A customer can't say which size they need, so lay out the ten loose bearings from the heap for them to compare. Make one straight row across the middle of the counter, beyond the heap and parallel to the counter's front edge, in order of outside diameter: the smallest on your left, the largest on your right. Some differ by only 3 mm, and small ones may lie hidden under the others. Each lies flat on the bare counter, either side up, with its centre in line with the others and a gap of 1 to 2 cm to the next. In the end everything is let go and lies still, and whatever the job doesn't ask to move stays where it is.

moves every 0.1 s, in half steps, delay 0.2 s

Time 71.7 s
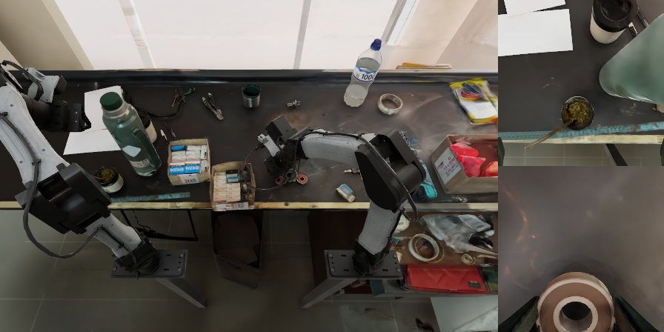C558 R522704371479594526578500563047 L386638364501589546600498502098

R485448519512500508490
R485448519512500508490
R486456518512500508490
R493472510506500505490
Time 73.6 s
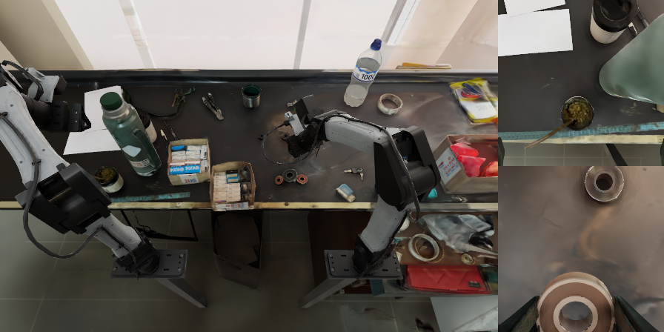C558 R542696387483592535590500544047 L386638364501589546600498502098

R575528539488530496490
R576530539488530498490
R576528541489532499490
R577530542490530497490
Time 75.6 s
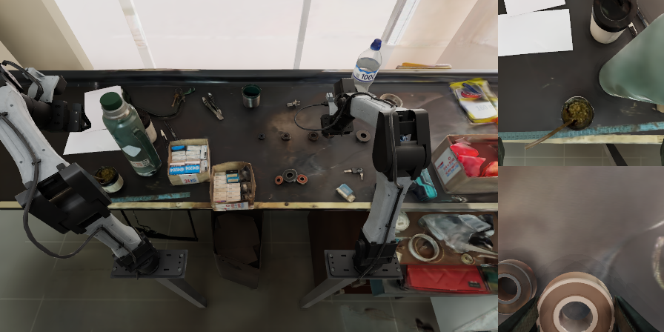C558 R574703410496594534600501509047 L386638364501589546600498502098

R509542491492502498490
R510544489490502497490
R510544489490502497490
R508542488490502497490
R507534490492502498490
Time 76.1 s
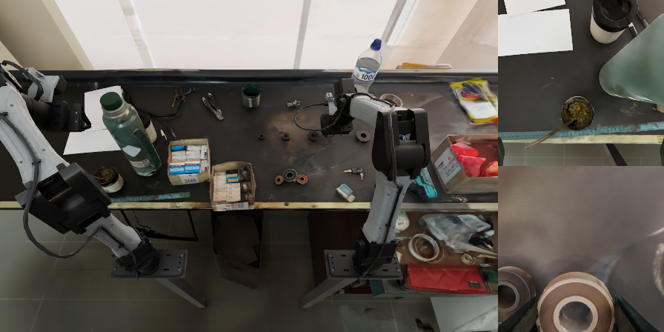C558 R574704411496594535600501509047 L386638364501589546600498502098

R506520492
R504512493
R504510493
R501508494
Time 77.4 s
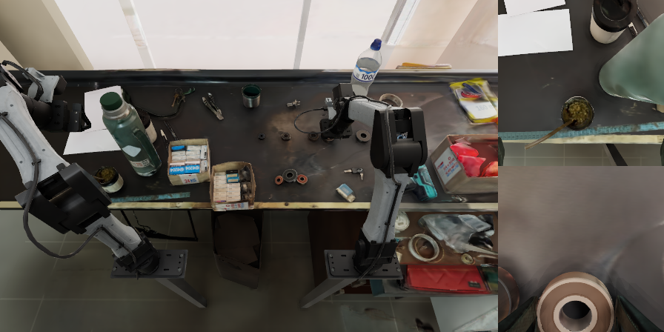C558 R575709409497595531600500508053 L386638364501589546600498502098

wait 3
R498484504504500500500
R499468506508500502500
R499440511515500501500
R498412517521500502500
R487388495520490501500
R477378475512478499500
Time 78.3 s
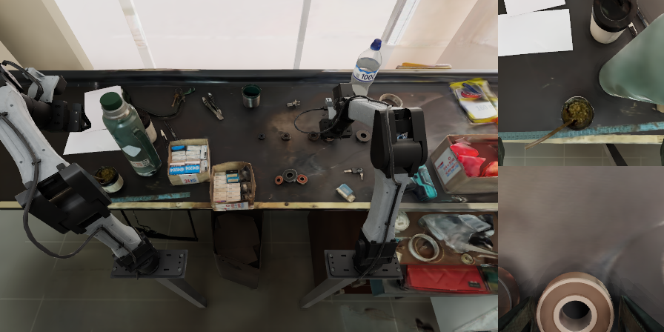C558 R575708410497595532600500508054 L386638364501589546600498502098

R463402449504466497500
R452428444502458496500
R452450457505462498500
R450468445500458500500
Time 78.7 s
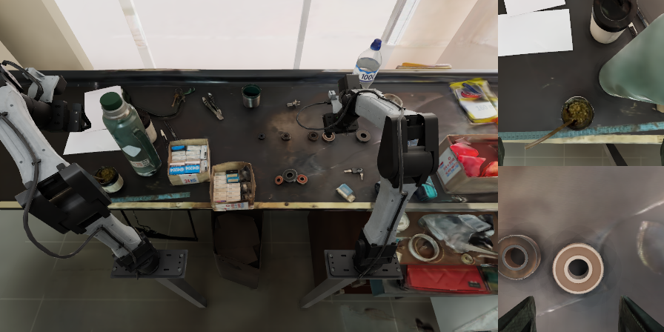C558 R574695405497594534599498515054 L386638364501589546600498502098

R450474436496454498500
R444472426495448497500
R439468426496446498500
R441470427496444500500
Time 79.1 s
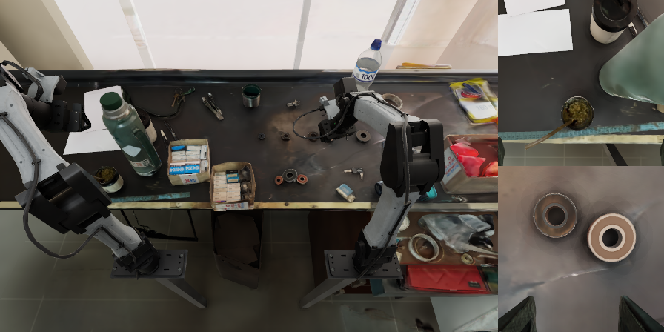C558 R569693395493596529594496534054 L386638364501589546600498502098

R443474428494444499500
R444476426494444499495
R443476423494444499495
R443474423496448500500
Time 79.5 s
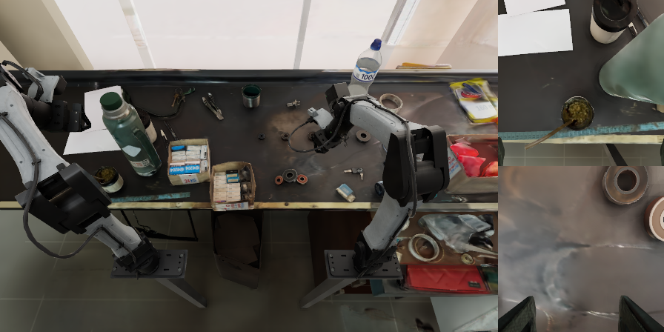C558 R562692384490598520582497557053 L386638364501589546600498502098

R448474430497454501500
R454476440498462504500
R463480449498468504500
R467482454500474504500
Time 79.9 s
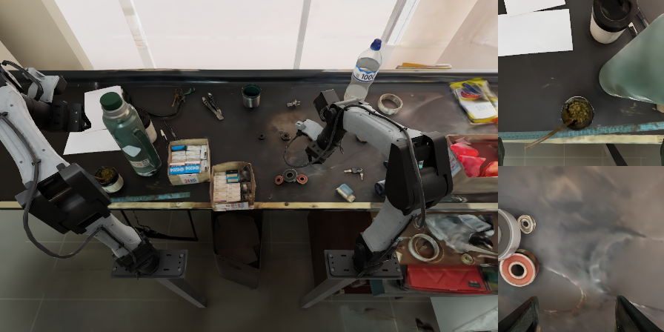C558 R555691373489599512566498575050 L386638364501589546600498502098

R472482458500480504500
R475480465500484504500
R477480470500486504500
R481482476500488504500
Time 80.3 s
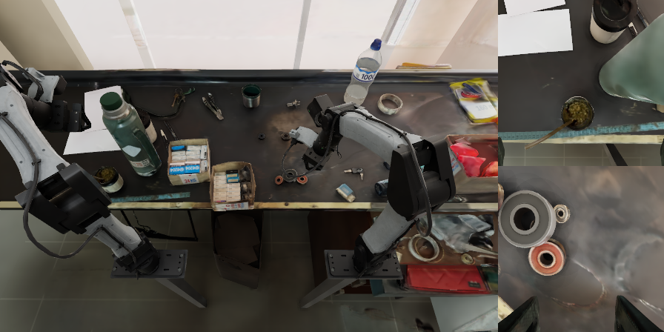C558 R551691367489599509557499582050 L386638364501589546600498502098

R483482476500490504500
R482482475502492505500
R481482472502492505500
R482482475502492505500
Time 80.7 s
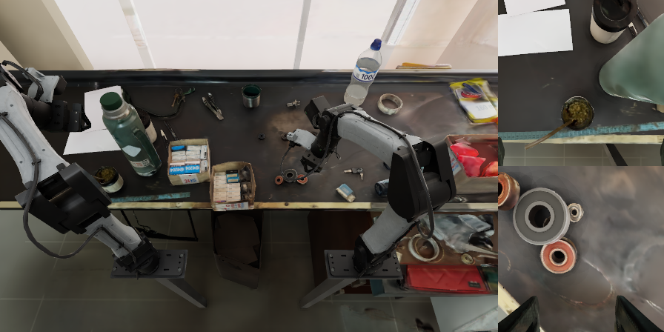C558 R550690365489599508554500584050 L386638364501589546600498502098

R486482479502494505500
R488484485502496505500
R489484486502496505500
R489484486502496505500
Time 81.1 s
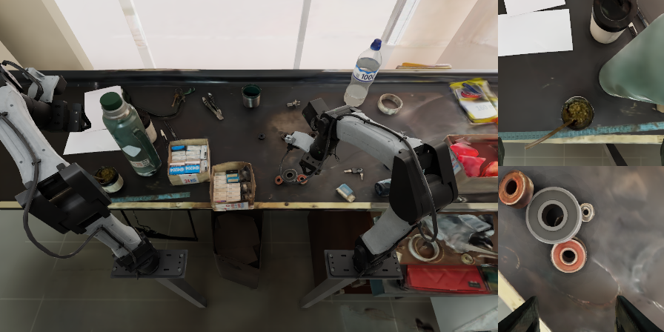C558 R549690363489599507553499585050 L386638364501589546600498502098

R489482486502496505500
R491482486502496505500
R491486491502498505500
R494494495
R496500495
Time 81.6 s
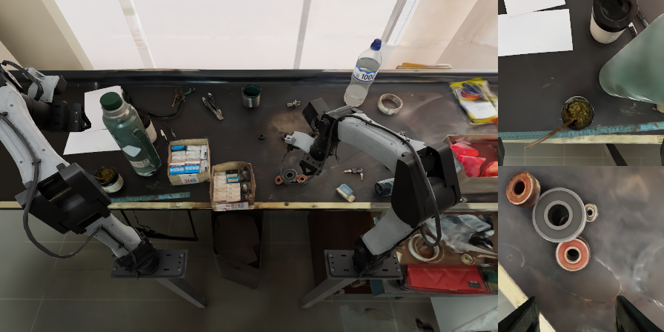C558 R548689362488599509552499586050 L386638364501589546600498502098

hold
hold
hold
hold
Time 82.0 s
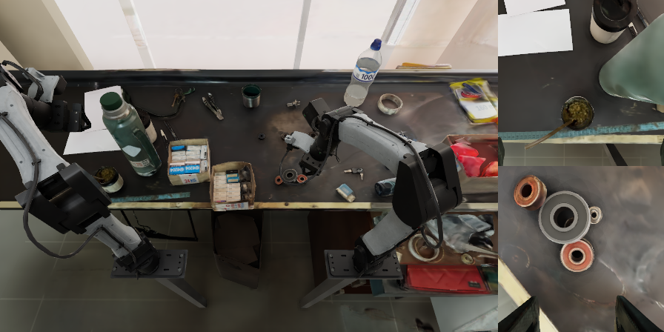C558 R548688362486599508551500586050 L386638364501589546600498502098

R488510501499490497505
R475518501497480494505
R464530504497470489511
R461536514496464487509
R459536524499460484513
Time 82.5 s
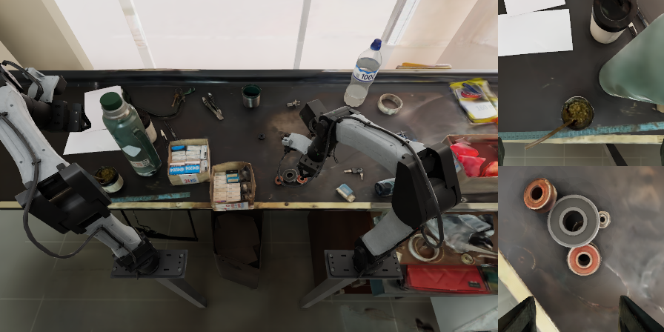C558 R545689360487599506546501589056 L386638364501589546600498502098

R459532531503456486509
R469540529505464487507
R482544527503476490500
R489540526505484491500
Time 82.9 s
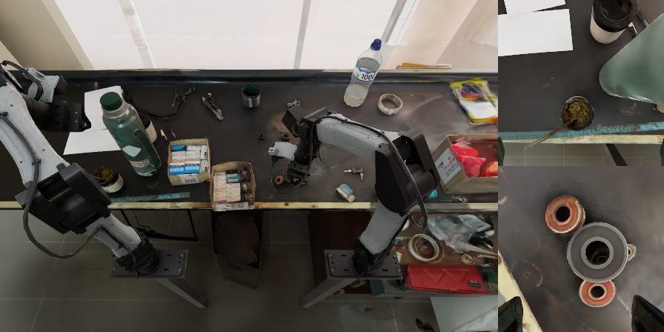C558 R538696360492600500528502596072 L386638364501589546600498502098

R495536522505490494500
R497534519505494496500
R503536513503496495500
R506540505499498493500
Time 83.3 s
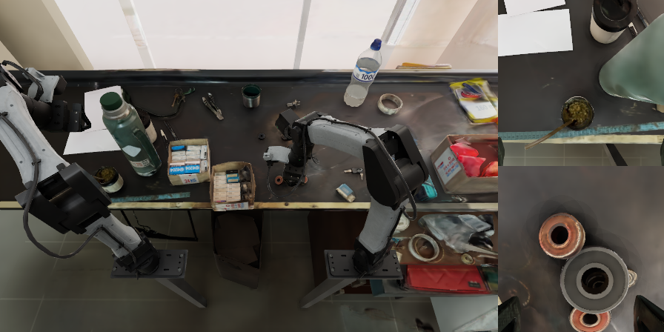C558 R536700363493600501520500598074 L386638364501589546600498502098

R509532505497498492500
R506530510499498493500
R503530513499498493500
R502532517501498494500
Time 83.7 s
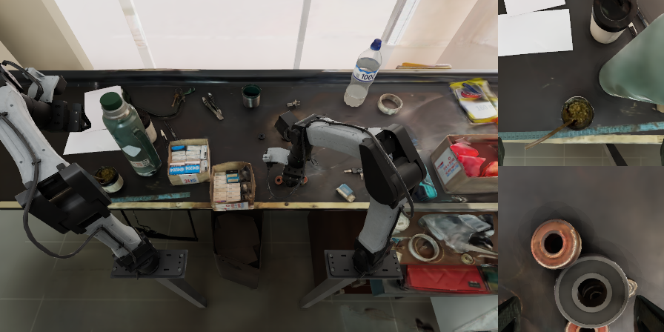C558 R536703363493600501519500598074 L386638364501589546600498502098

R503528515
R504522513
R505518512
R506518510
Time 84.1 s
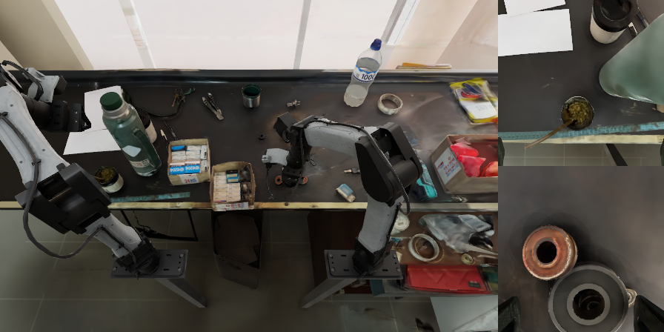C558 R535705364494600501519500598074 L386638364501589546600498502098

R506518510
R506518510
R505514507
R503506508
R501500507
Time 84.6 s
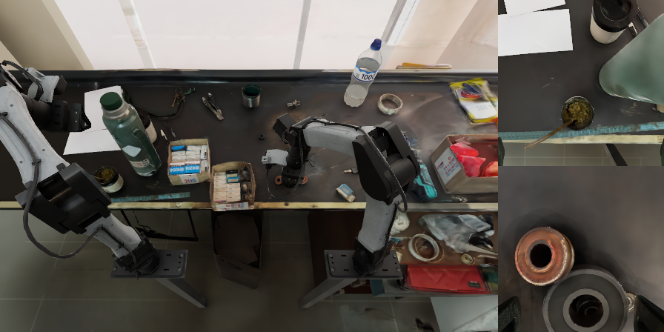C558 R536707364495600501518500598074 L386638364501589546600498502098

R500500504
R497498505
R498498504
R498498504
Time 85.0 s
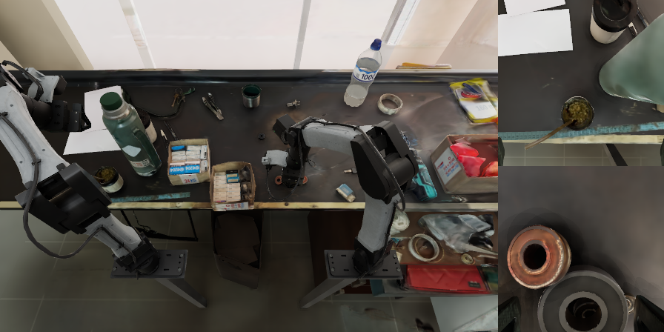C558 R536708364496600501518499598074 L386638364501589546600498502098

R496498503
R496498503
R496496503
R498496504
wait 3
R500500500499500502470
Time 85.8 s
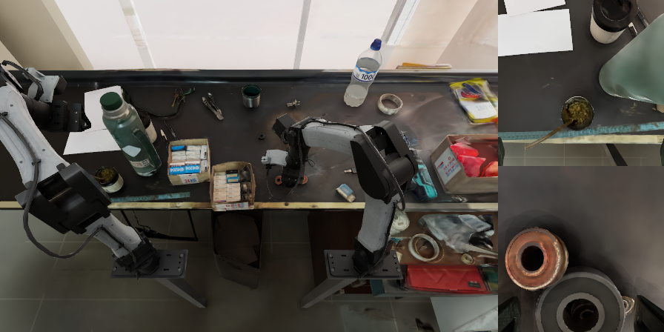C558 R536707365496600502518499598074 L386638364501589546600498502098

R498500499499500502470
R498500499500500500485
R499500497497500501493
R499500497497500501493
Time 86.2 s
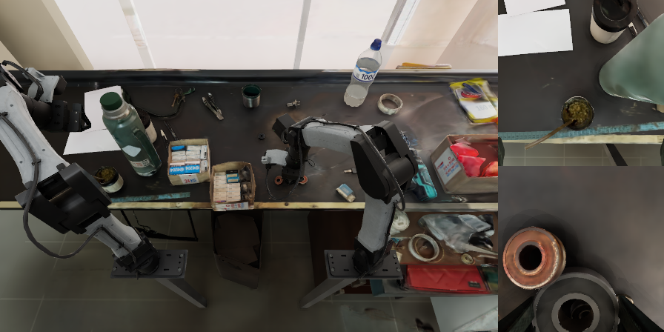C558 R536707365496600502518499598051 L386638364501589546600498502098

R499500497500500500493
R498492499
R497484501501500503490
R497470505506500505490
R494456508510500507490
R494442508512500508490
R490428511515500510490
